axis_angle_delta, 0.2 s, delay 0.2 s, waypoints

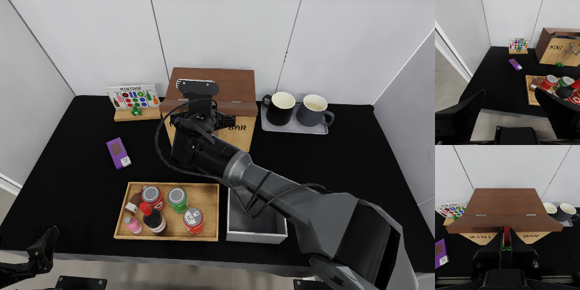R 410 -15 229, 84 -5 -54, -6 -100 1, 10. L 109 319 198, 84 7 -53, 10 -99 2, 99. Camera 21 -49 638, 57 1 -82, 2 -100 0

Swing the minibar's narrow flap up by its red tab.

right position: 5.8 -0.2 4.7; rotation: 0.15 -0.95 0.26 5.0; gripper: 0.4
left position: 0.0 0.0 0.0
